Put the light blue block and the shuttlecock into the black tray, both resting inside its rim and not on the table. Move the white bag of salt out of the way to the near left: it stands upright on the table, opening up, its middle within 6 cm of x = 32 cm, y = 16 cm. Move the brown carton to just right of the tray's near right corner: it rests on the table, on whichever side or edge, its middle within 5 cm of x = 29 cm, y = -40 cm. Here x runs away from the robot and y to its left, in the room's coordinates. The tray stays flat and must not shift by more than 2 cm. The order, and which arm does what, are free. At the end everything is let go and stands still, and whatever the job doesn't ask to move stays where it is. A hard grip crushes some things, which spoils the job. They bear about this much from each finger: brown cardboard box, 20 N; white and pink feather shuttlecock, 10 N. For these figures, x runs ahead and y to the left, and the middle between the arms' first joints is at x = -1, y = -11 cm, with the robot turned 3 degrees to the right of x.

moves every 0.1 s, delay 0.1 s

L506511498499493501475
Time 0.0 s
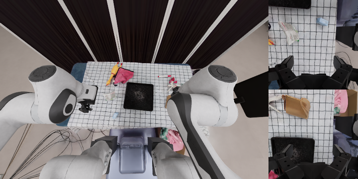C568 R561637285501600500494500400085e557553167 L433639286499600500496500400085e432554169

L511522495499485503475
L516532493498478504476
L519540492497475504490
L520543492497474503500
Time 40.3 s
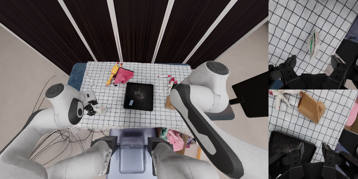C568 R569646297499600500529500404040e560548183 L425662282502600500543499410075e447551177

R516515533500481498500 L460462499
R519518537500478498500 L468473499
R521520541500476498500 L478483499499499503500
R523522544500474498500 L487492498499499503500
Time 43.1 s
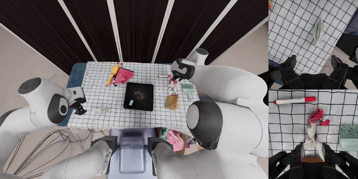C568 R599681351501600499600499497040e565562252 L414651282500600500544500410075e448553174

R501505512502498502500
R500503511502498502500
R499503510502498502500
R500502510
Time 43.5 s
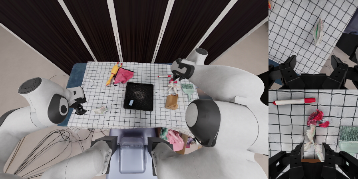C568 R600682352501600499600499499040e565563253 L414651282500600500543500410075e448553174

R500502509
R501502506
R501502504
hold
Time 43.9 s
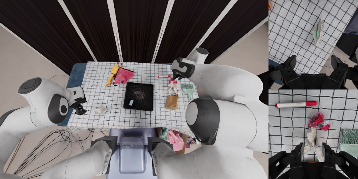C568 R600682354500600500600500500040e566564254 L414651282500600500543500410075e448553174

hold
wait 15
R499514497
R498529496
R498535495
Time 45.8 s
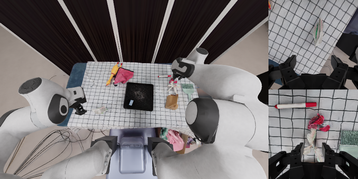C568 R600683354500600501600500500040e566565255 L414651282500600500543500410075e448553173

R498546496
R499548498
R501546500
R501534501
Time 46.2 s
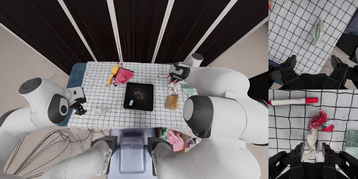C568 R599694353500600501600500499040e566567258 L414651282500600500543500410075e448553173

R502529501
R501524502
R501521503
R501520503
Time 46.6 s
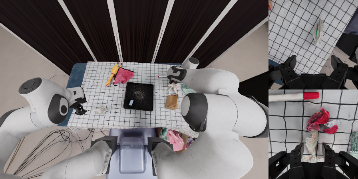C568 R599701352500600501600500499040e567571261 L414651282500600500543500410075e448553173

R501519503
R501518504
R501518504
R501517504
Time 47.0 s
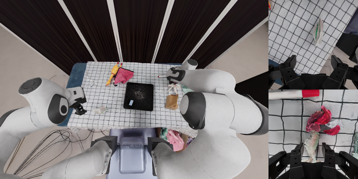C568 R599705352500600501600500499040e567573263 L414651282500600500543500410075e448553173

R501517505
R501514505
R501512505
R501509505
